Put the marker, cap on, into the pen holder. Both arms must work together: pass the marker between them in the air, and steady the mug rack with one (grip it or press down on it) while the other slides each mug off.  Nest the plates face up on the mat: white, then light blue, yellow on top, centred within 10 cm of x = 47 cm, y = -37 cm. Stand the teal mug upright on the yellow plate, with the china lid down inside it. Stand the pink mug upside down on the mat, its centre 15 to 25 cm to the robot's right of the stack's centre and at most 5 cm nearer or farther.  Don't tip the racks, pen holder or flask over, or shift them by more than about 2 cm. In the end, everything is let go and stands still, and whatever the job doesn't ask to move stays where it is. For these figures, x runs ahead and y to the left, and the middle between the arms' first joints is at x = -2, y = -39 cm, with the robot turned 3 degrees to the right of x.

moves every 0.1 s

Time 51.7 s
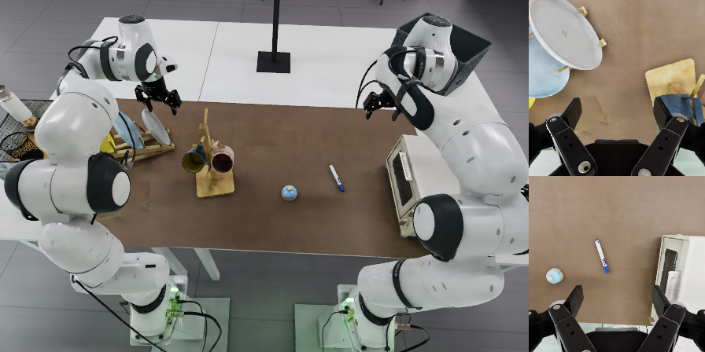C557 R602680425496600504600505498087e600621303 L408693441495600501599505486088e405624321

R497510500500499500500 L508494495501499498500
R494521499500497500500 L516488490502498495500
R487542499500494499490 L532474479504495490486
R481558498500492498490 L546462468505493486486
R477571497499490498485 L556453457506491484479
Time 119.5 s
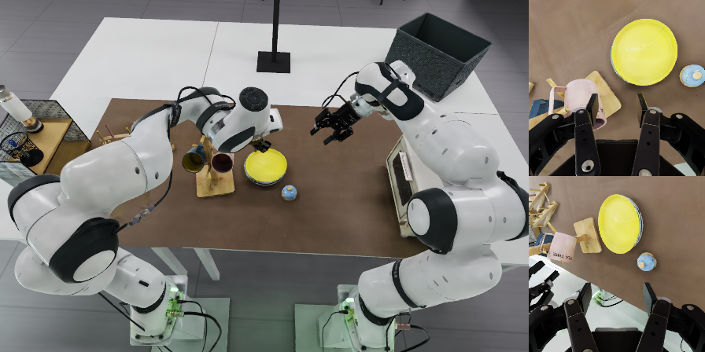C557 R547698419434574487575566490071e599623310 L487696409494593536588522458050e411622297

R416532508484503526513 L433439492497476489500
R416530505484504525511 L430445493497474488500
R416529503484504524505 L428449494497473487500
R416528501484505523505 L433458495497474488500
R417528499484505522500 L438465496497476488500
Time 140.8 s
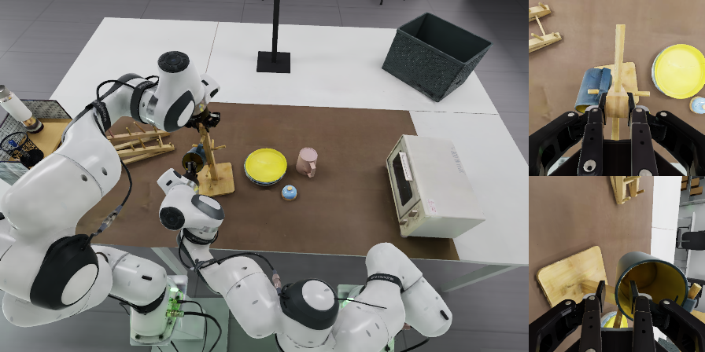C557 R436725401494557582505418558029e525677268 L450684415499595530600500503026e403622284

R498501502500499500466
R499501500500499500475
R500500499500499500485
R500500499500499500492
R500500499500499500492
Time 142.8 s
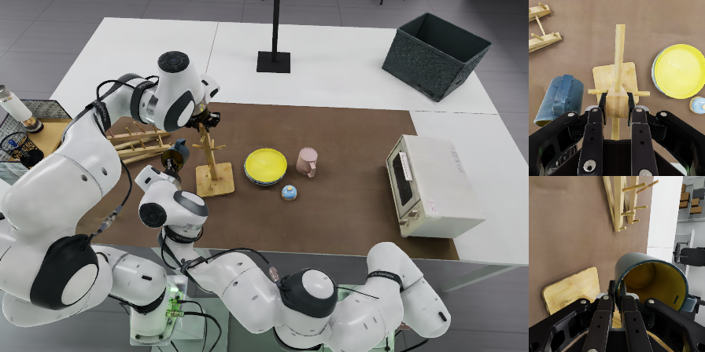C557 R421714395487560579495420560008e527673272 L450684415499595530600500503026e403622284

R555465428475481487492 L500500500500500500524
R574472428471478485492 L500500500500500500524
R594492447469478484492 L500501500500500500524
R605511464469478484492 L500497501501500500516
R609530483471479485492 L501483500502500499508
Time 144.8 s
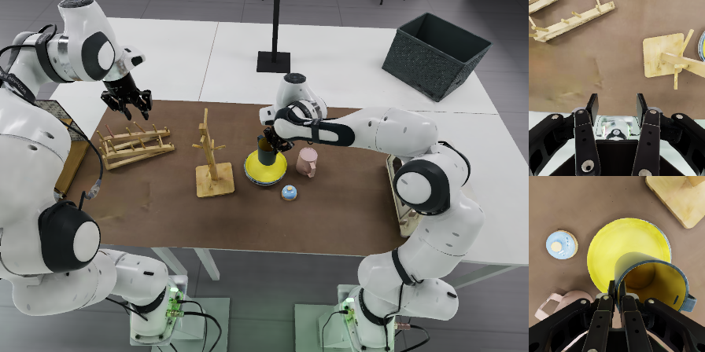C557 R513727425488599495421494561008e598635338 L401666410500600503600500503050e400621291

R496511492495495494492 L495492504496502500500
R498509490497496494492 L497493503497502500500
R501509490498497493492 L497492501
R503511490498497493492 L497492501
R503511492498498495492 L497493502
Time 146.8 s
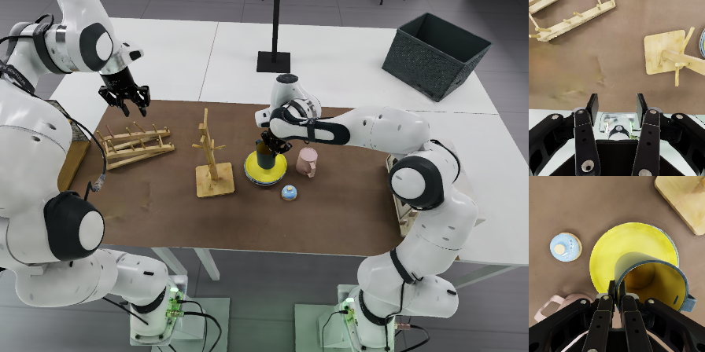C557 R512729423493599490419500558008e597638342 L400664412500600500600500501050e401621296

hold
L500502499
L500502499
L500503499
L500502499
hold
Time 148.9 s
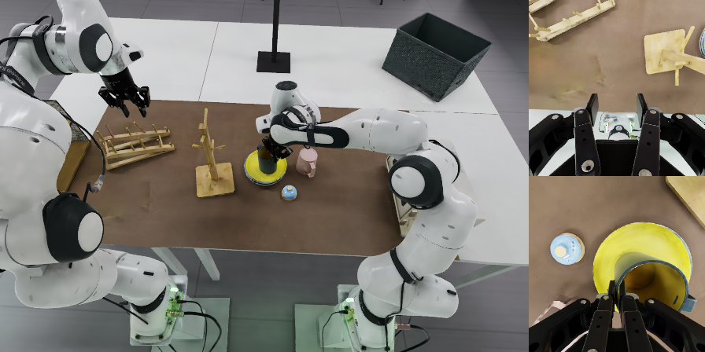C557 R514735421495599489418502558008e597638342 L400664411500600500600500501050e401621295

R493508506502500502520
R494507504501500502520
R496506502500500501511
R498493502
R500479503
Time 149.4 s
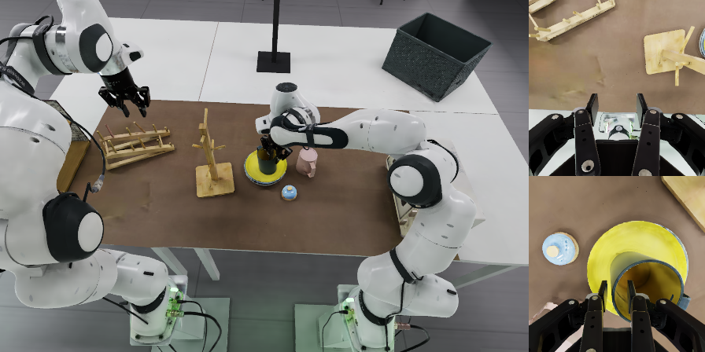C557 R513737422493599491419500558028e597639343 L400664411500600500600500501050e401621295

R501466503
R503456502500501499500
R509468489500506497506
R514483478501512496506
R525505459502522493511
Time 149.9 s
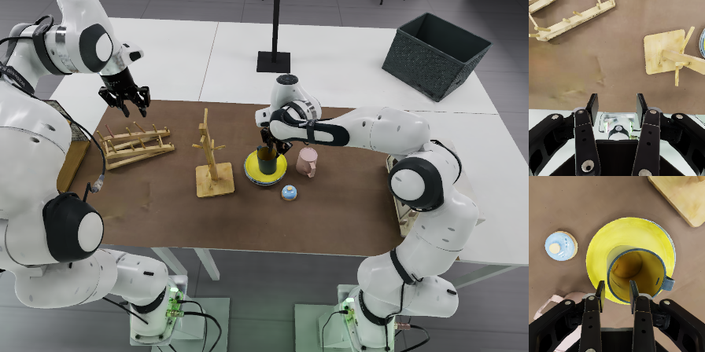C557 R513729423493600494423499564035e596636339 L400664411500600500600500501050e401621295

R535523445504531491507
R546529435506536490505
R554528431507539489500
R554520440507534490500
R550513452507528490500
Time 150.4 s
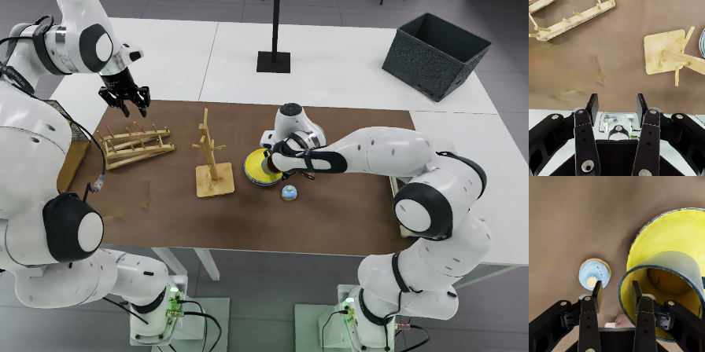C557 R521739404499600498455501589041e592626320 L400664411500600500600500501050e401621295

R538505469506518492500
R528502481504511494500
R520502487501506496500
R514503491500504498500
R510503493499503499500
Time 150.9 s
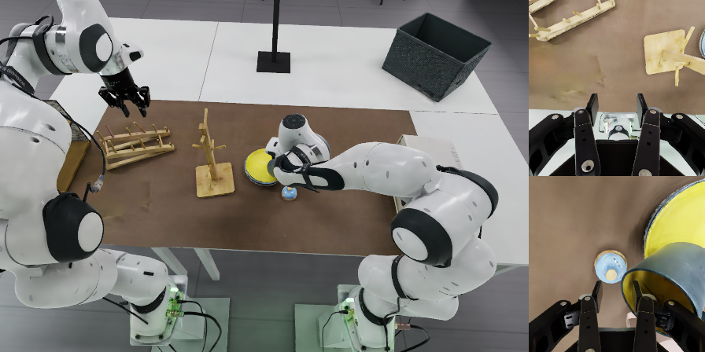C557 R527740399504600503465498594041e587623308 L400664411500600500600500501050e401621295

R509503493
R508503492
R506503493
R505503493
R504502494
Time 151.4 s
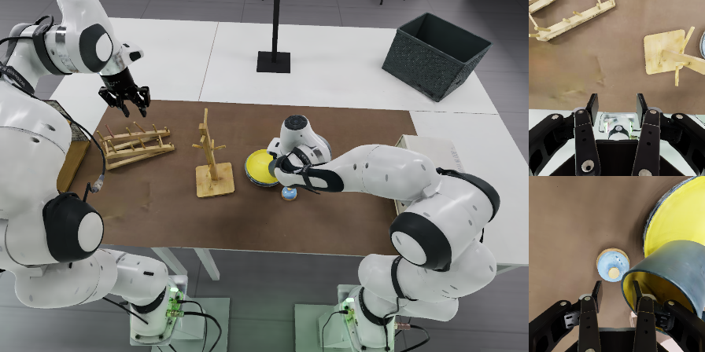C557 R529740398505600503467498594041e587623306 L400664411500600500600500501050e401621295

R503502495
R502502496
R502502497
R502501498
R502501498
R501502500502497502500
R500502501505496504500
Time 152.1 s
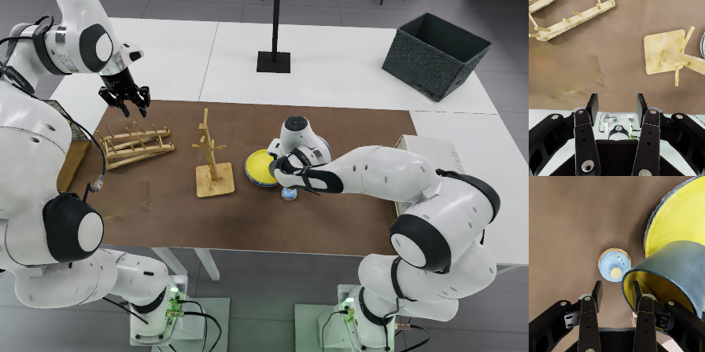C557 R529740398504600504467498594041e586623304 L400664411500600500600500501050e401621295

R499502504509494506500
R498502506513493508500
R497500509515492509500
R496498510516492509500
R493495511517491509500
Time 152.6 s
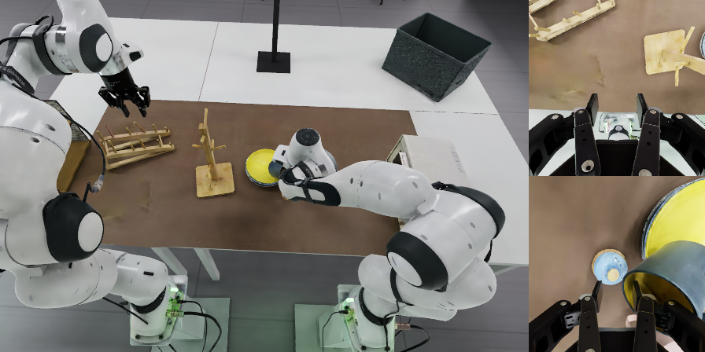C557 R530743398496599516463483591041e583622297 L400664411500600500600500501050e401621295

R491492512517491510500
R489490512517491510500
R489489512517491510500
R488489512517491510500
R487490511517491511500
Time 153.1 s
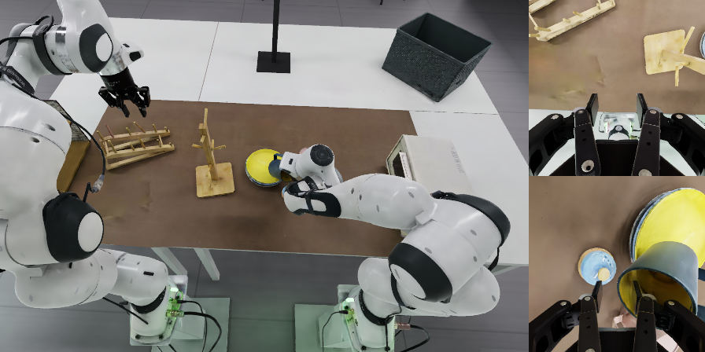C557 R530744401484593533458463583041e584622293 L400664411500600500600500501050e401621295

R487491511517491511500
R486493510516491510500
R484495509514491510500
R483498510513492509500
R484500509509493507500
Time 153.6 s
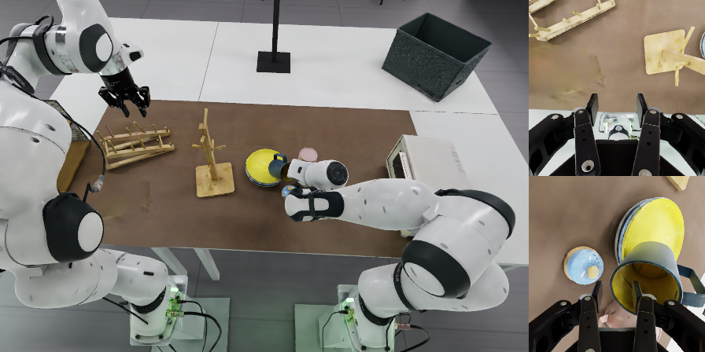C557 R529741402472583547458445572041e588621295 L400664411500600500600500501050e401621295

R485503509506495504500
R487504508504496502500
R489503508503497501500
R489501507503497500500e490502510
R489500507504496499500e489502506
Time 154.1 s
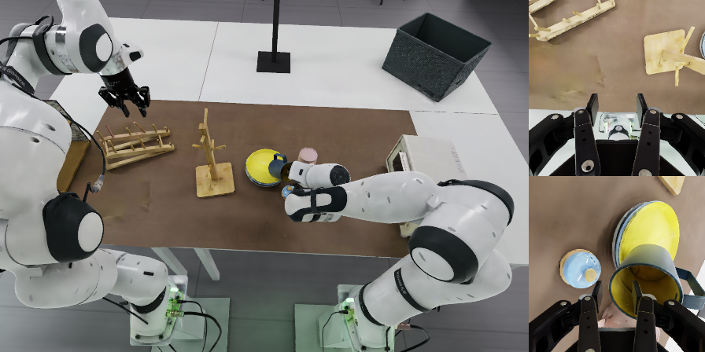C557 R528742403469581549458442570041e592621301 L400664411500600500600500501050e401621295

R490500507503497499500e488502504
R492500507e488502502
R495500507e489501500
R497499506e491501498
R499499503e493500496
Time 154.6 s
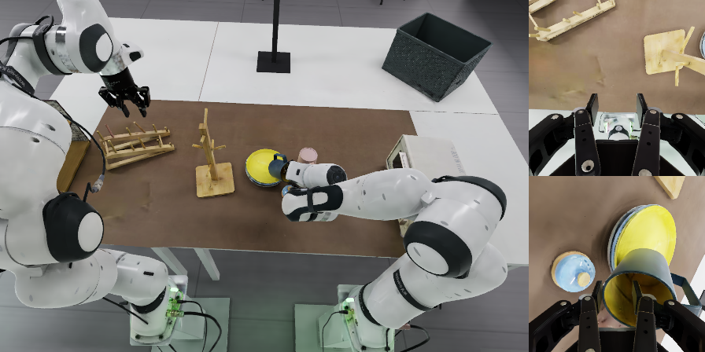C557 R526742405468581550456441567041e590622303 L400664411500600500600500501050e401621295

Re494500494
Re495500493
R500499498e495500492
Re496500493
Re496500493
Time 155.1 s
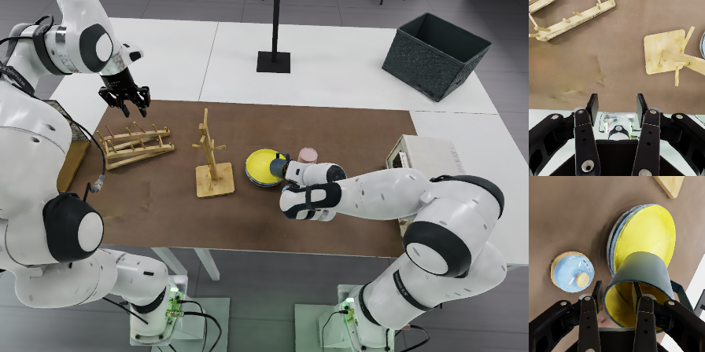C557 R526742405468581550456441568041e590622304 L400665411500600500600500501050e401621295

Re496500493
Re496500493
Re496500493
Re496500493
Re496500493
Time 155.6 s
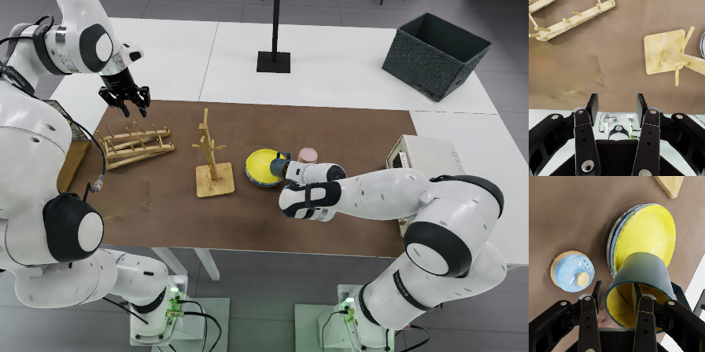C557 R526742405469581550456441568041e590622304 L400665411500600500600500501050e401621295

Re496500493
R500499502500499500494
R501499504501497499494
R502498507501496498492
R502499508502495497500
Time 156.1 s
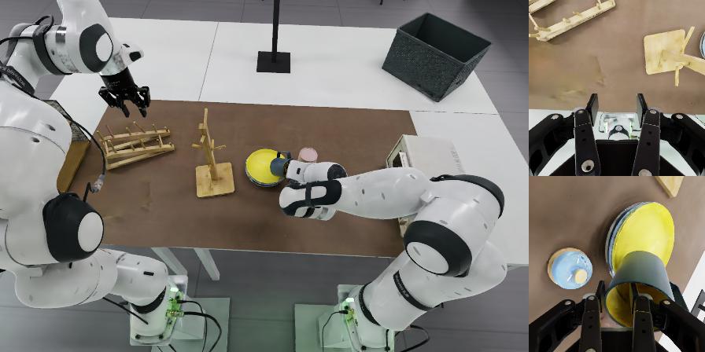C557 R527741406469580551455440566033e590622304 L400665411500600500600500501050e401621295

R501499508502494497493
R500499508501494497500
R500500507501494497492
R500501507501494497500
R499502504500495497500
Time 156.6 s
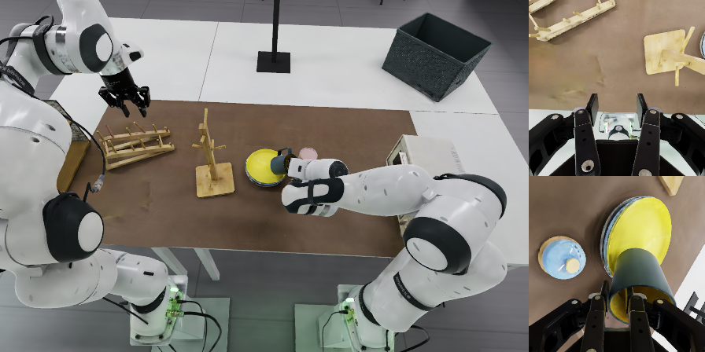C557 R528740409469579552449440562023e591622305 L400665411500600500600500501050e401621295

R498503502499496498500
R498504500499497499500
R497504499
R498504499498498499476
R498504499498499499476
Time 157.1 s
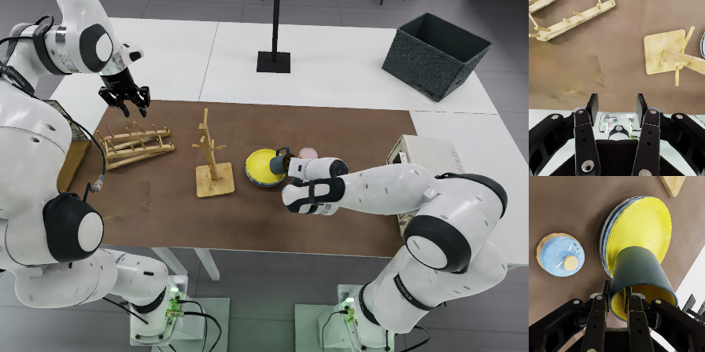C557 R528740410468580551447440560015e591622305 L400665411500600500600500501050e401621295

R498504499498500500480
R499503500499500500489
R499503500499501500491
R500503500499501500491
R500502500499501500491
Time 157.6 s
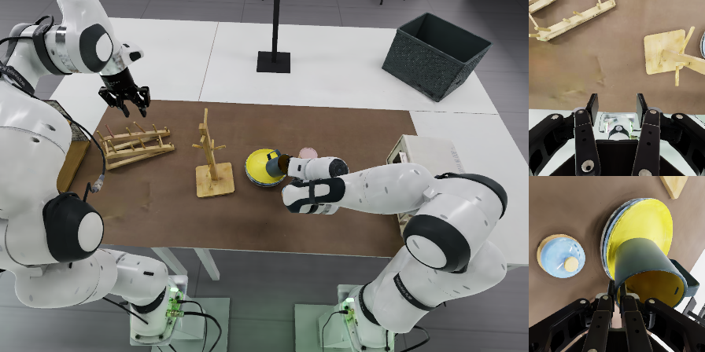C557 R528740410468580551446441560009e591622305 L400665411500600500600500501050e401621295

R500502499
R500502499
R500502499
R500502499
R500502499
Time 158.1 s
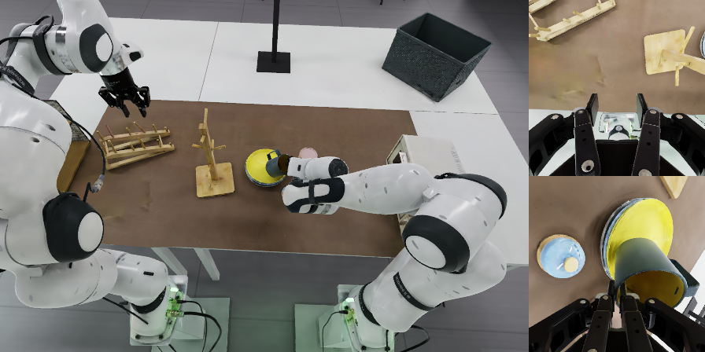C557 R527740410468580551447441560009e591622305 L400665411500600500600500501050e401621295

R500502499
R500502499
hold
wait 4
R499496500498500498491
R498490501497500497491
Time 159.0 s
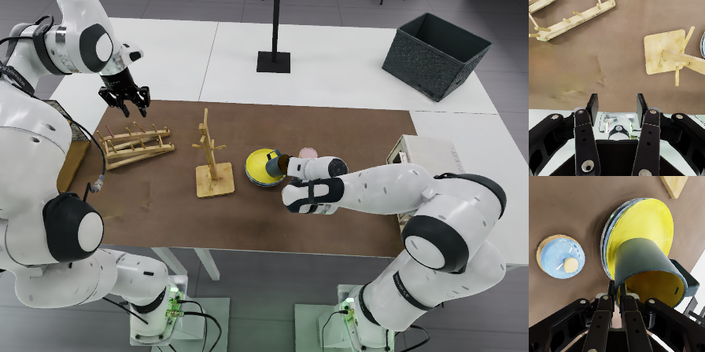C557 R527740410468581550446441561009e591622305 L400665411500600500600500501050e401621295

R494485504495500492491
R492479506494500488491e494498477
R489475510491501482491e492499482
R488470515490501477491e492500491
R487468519489502473491
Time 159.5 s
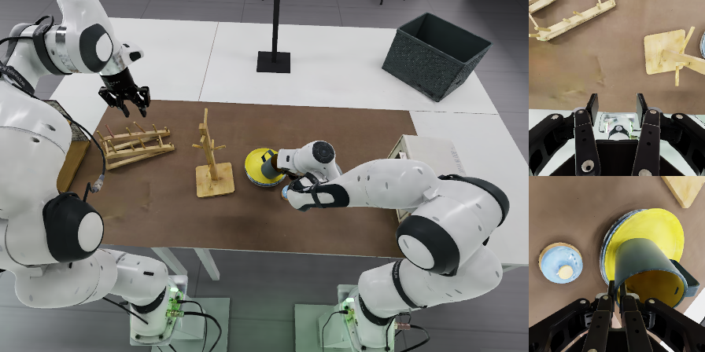C557 R522739410479590537438458566008e589622305 L400665411500600500600500501050e401621295

R485468523489502473491
R479472525490501476491
R474479526489500478491
R473486526490500482491
R474491526491500485491
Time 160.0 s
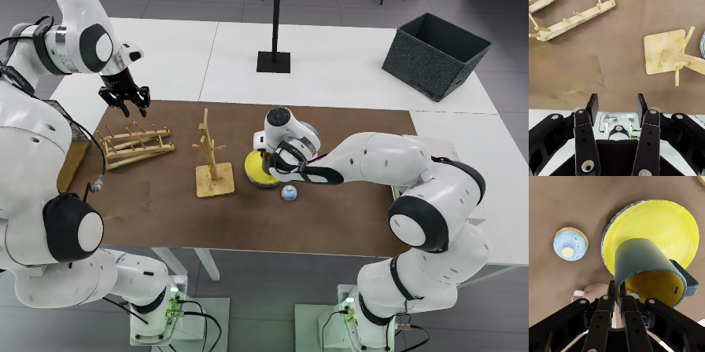C557 R518731415510597521431492572008e587625317 L400665411500600500600500501050e401621295

R478494520494500491491
R483495515497500495491
R487494510
R491492506502499499491
R493490504504498499491
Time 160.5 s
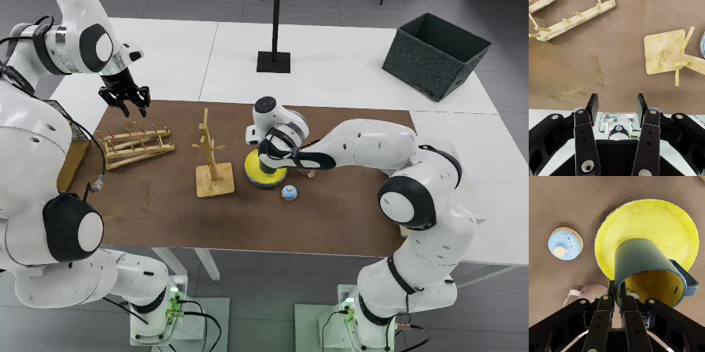C557 R515732419515598514431500572008e586631329 L400665411500600500600500501050e401621295

R494489503504498499491
R496490501504499499491
R499493501
R502495501
R505497501
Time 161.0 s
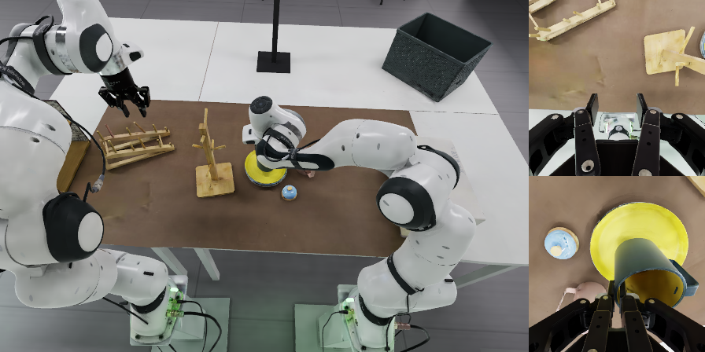C557 R512730420515597517430498572008e585631328 L400665411500600500600500501050e401621295

R505498501
R504500500
R502501498
R501502497
R501502497
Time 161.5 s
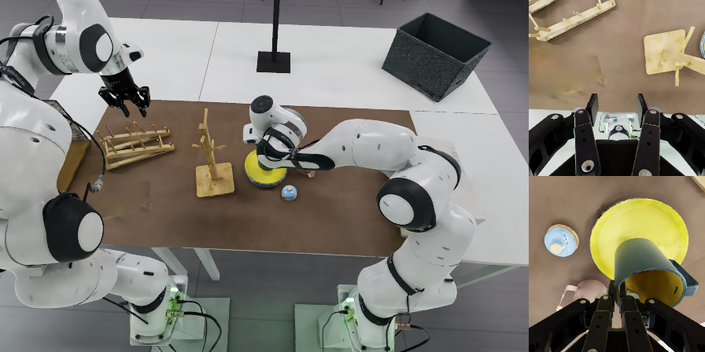C557 R513730420516597518430498572008e585630328 L400664411500600500600500501050e401621295

R501501498
R501501499
hold
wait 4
R496508502
R494515503
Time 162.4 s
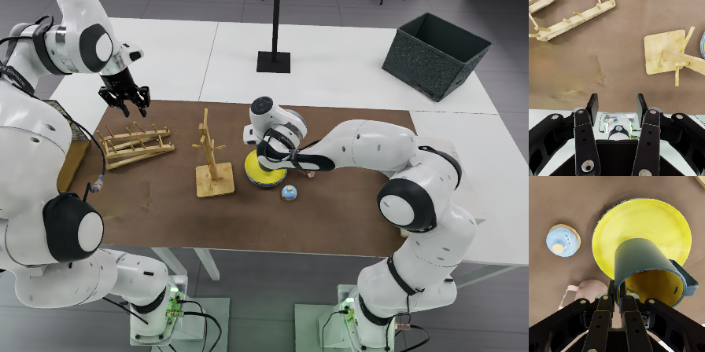C557 R514730420516597518430499572008e585630327 L400664411500600500600500501050e401621295

R493520503
R492524504
R491520505
R492515505
R492510505
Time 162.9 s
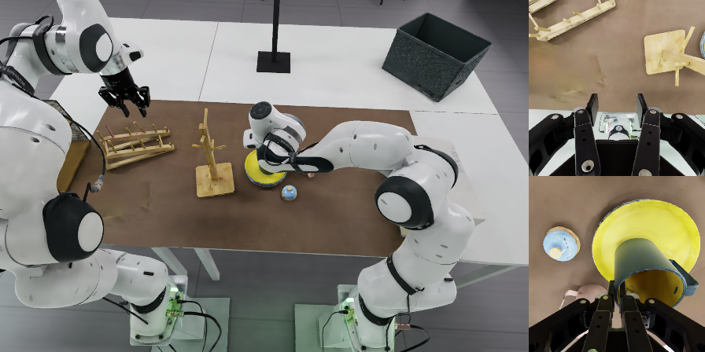C557 R514735419517597517430500572008e585631329 L400664411500600500600500501050e401621295

R492506505
R492505505500500502520
R492505505500500502520
R493505505500500501519
R494504504500500501510
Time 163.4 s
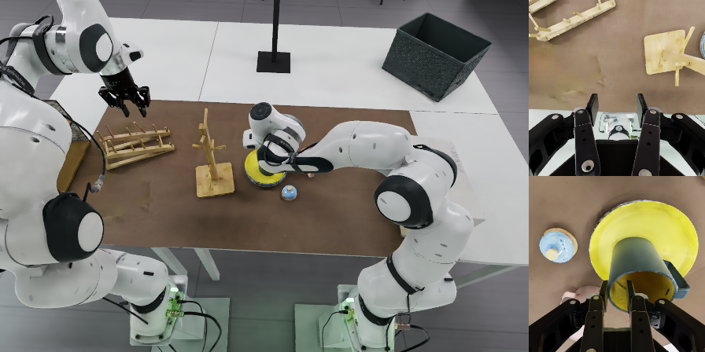C557 R513736420516597518430499572027e585631330 L400664411500600500600500501050e401621295

R495489503
R497475503
R499457500
R503445495
R517449481494499501506
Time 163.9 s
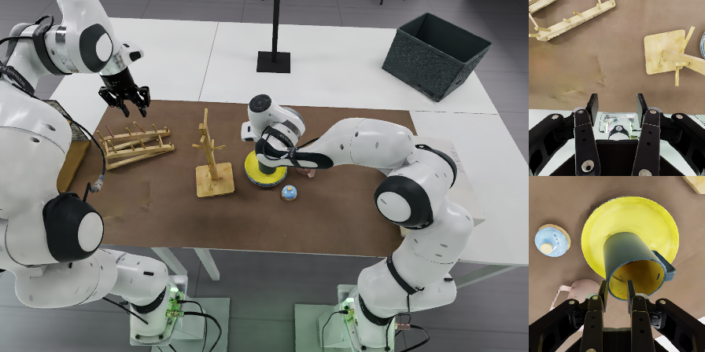C557 R511727423514597519431495573028e585631328 L400664411500600500600500501050e401621295

R530457469491498503506
R551476454488497505511
R569493442486497507507
R575519438487497506506
R574537440491497506500
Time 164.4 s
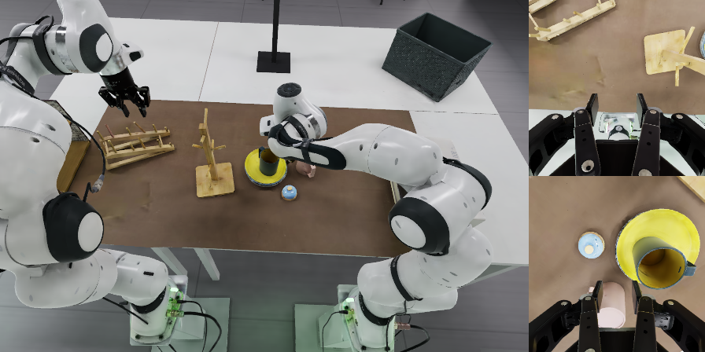C557 R524722410503600504431499572041e588624312 L400664411500600500600500501050e401621295

R560542451495498504500
R548540460497498503500
R532525472
R520512482
R513502488
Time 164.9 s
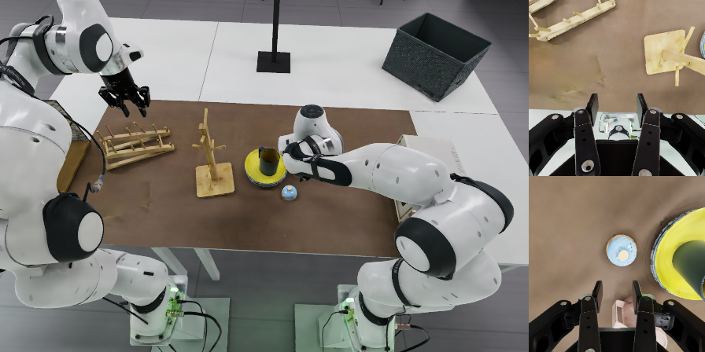C557 R536733400500600500431500572041e588622301 L400664411500600500600500501050e401621295

R509499491
R508498492
R508499493
R507499494
R505500496
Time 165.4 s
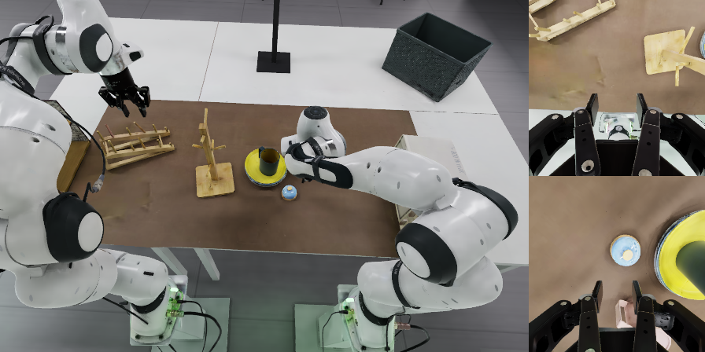C557 R538733398500600500430500571041e588621299 L400664411500600500600500501050e401621295

R502500497
hold
R498501499
R498501500
R498501501
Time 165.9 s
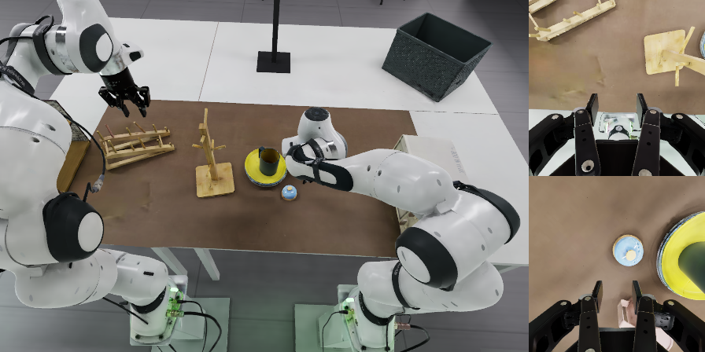C557 R538733397500600500429500571041e588621297 L400664411500600500600500501050e401621295

R498500501
R498500501
hold
hold
hold
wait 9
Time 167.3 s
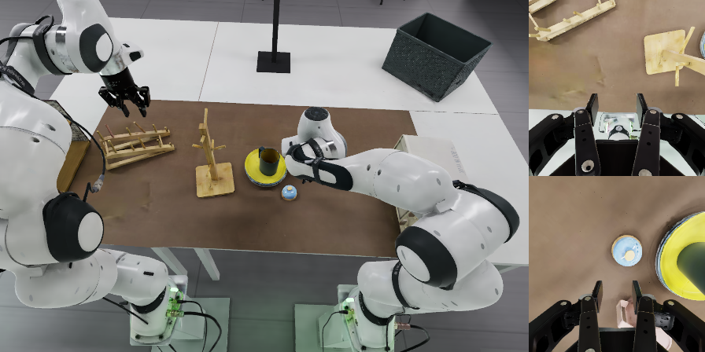C557 R538733397499600500429499571041e588621297 L400664411500600500600500501050e401621295

hold
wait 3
R493508499
R485517499
R477532499
R473543500
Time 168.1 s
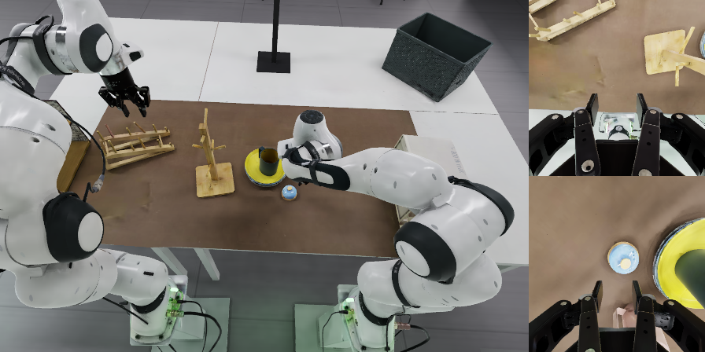C557 R533737397499600500430499571041e588622301 L400664411500600500600500501050e401621295

R481549501
R488551501
R496543502
R500535501
R501521500
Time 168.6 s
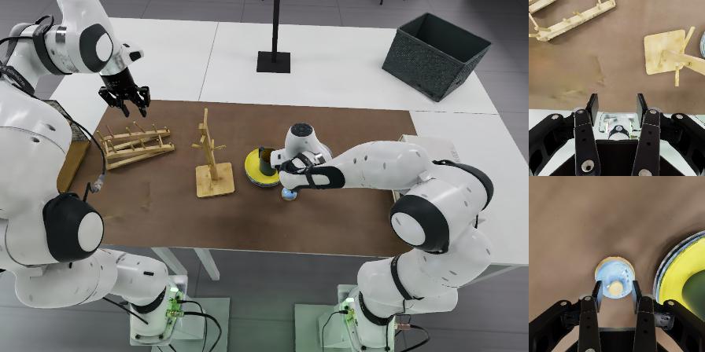C557 R529752397498600498430500571041e589624314 L400664411500600500600500501050e401621295

R503511500
R504505500
R505502500502500498500
R505502500502500498500
R505502500
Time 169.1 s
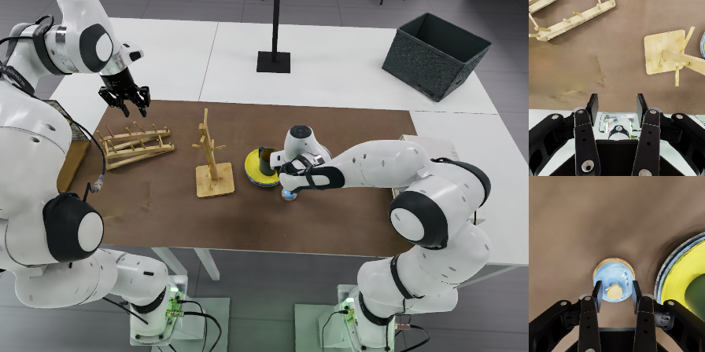C557 R529754398499600499430500571041e589625316 L400664411500600500600500501050e401621295

R504502499502500498460
R503501499501500499460
R502501499501500499462
R502501497500499500471
R501502496499499500480
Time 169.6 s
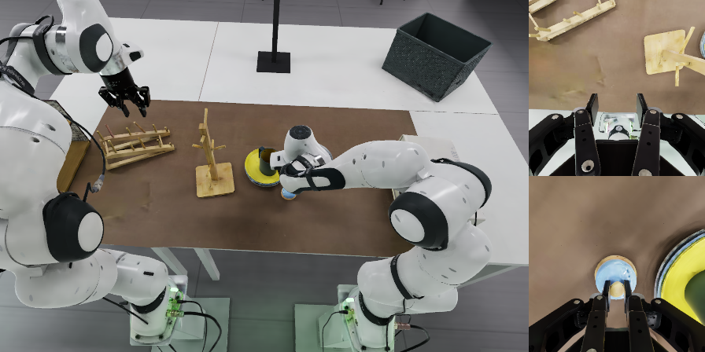C557 R529753398500600500430500571019e589625315 L400664411500600500600500501050e401621295

R501502496499499500480
R501502496499499500480
R501502496
R501502496
R501502496
R501502496
R501490496
R501477496
R500453498
R499429502500500500490
R493411509501500502490
R488402515501499504490
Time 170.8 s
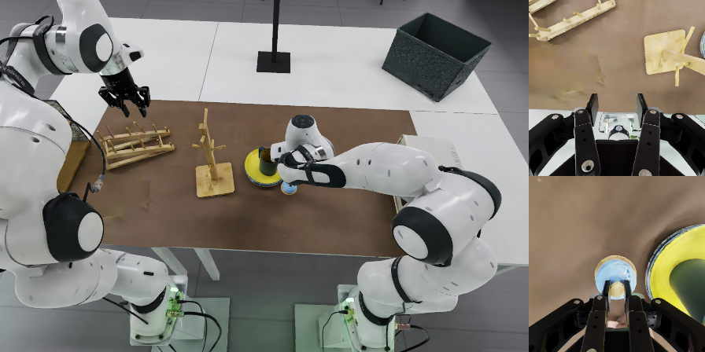C557 R528739399498600500430498572019e588623307 L400664411500600500600500501050e401621295

R487416516501499504490
R488433516499499505490
R492459511498499503490
R496476507497499503490
R498487504497499502490
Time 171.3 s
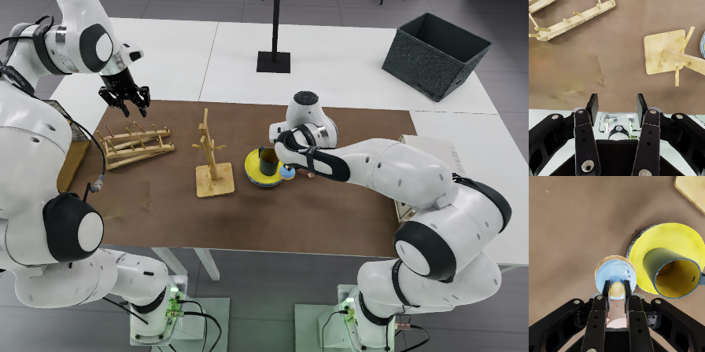C557 R525721403495600503430494572019e588622301 L400664411500600500600500501050e401621295

R498490502497499502490
R498490502497499501490
R498490502497499501490
R498491503
R498493503
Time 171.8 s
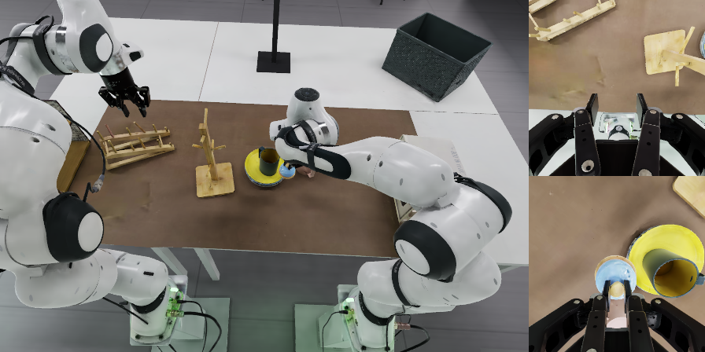C557 R525719403494600501430495571019e588622301 L400664411500600500600500501050e401621295

R498497503
hold
hold
hold
hold
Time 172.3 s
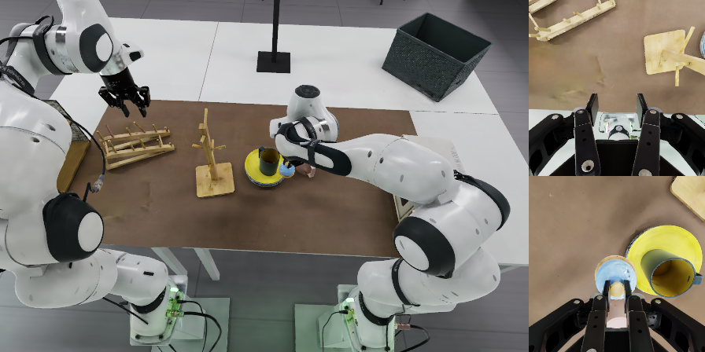C557 R525719404493600500430495571019e588622303 L400664411500600500600500501050e401621295

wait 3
R495500506
R489500514
R478501527
R470502539
R463504546
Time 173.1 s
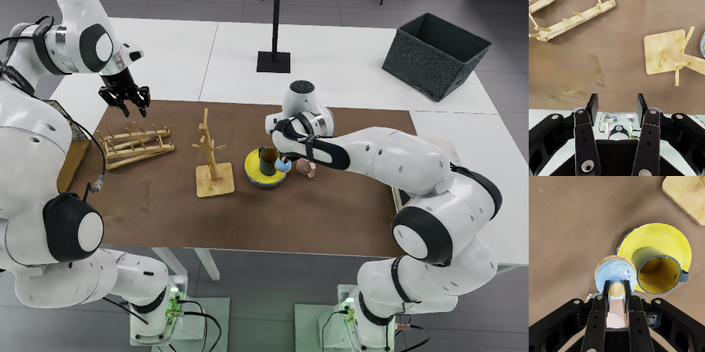C557 R520717410494600502428494569019e588624310 L400664411500600500600500501050e401621295

R459506550
R462507544498503500490
R465507536498503500490
R475505523498503500490
R483503513
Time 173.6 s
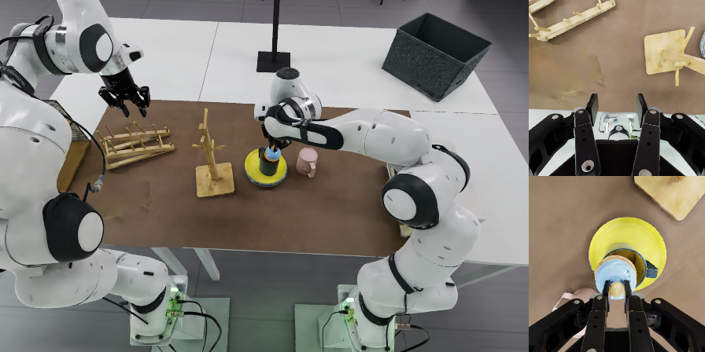C557 R511719423493600500429495570019e589630329 L400664411500600500600500501050e401621295

R490506507
R493509503
R494515501501502498490
R494520501502502498490
R494528501502502498490
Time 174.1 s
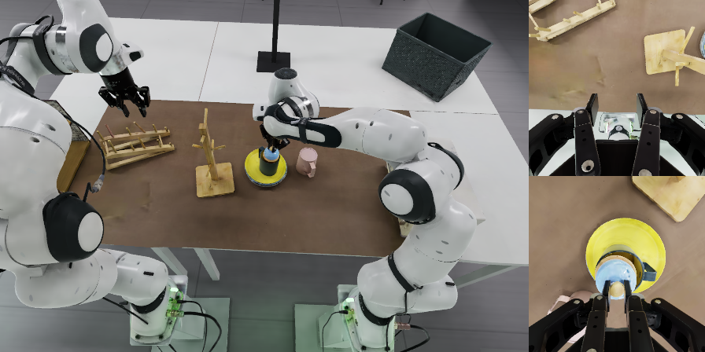C557 R510722424493600498429496570019e589632332 L400664411500600500600500501050e401621295

R493536502503502499490
R493544503503502499490
R492553502503502500490
R492560502503502500490
R491567502503502500490
